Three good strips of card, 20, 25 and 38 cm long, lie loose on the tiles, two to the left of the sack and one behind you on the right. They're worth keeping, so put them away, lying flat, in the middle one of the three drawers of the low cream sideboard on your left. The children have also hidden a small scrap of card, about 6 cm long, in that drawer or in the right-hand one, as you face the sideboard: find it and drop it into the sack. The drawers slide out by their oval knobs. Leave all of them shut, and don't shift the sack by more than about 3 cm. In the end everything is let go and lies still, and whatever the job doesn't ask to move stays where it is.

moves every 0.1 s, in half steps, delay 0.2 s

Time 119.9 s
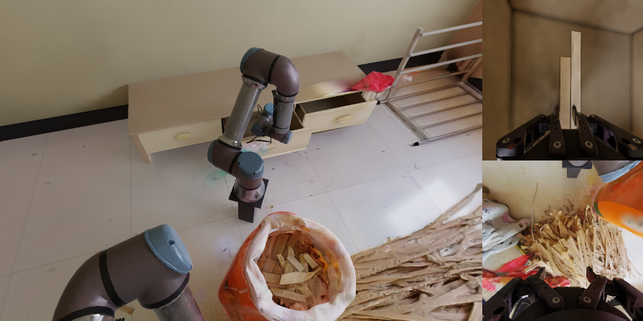C554 R538663166548587486527501596087 L536809517495598520474479594029

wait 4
L500482500
L500466500
L499418498497508503500
L497372500495518504500
L487338493494530505500
L476318486491538505500
L477356485493532504500
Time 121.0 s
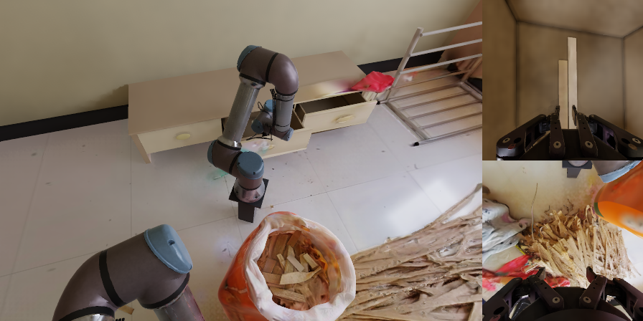C554 R538663166548587486527501596087 L536804517495598519476480595029

L460358473493534504500
L445358465493536504500
L421356451493540504500
L402354440491544505500
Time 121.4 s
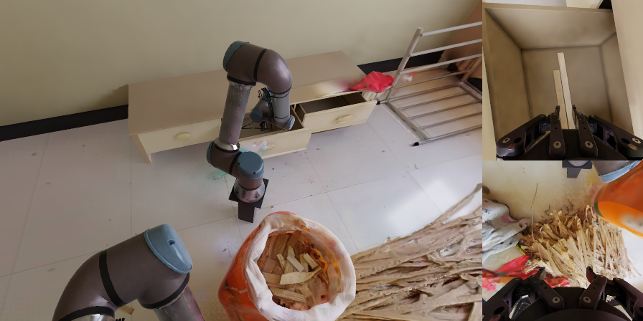C554 R538663166548587486527501596087 L533783515495599516492483598029

L420388449493536504500
L408394441493536504500
L400398437493538504500
L385390429491542502500
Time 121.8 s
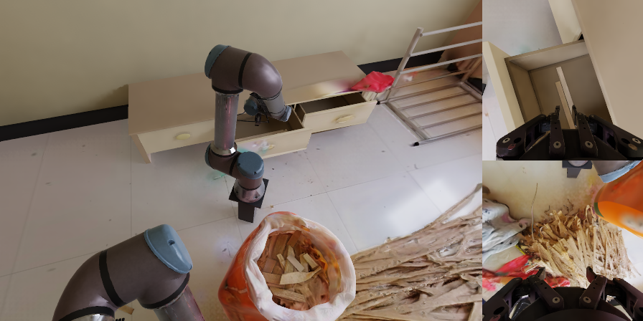C554 R538663166548587486527501596087 L523766510496599514508487599029

L374384422491546502500
L401408436493536501500
L408416441493532501500
L415422443493530501500
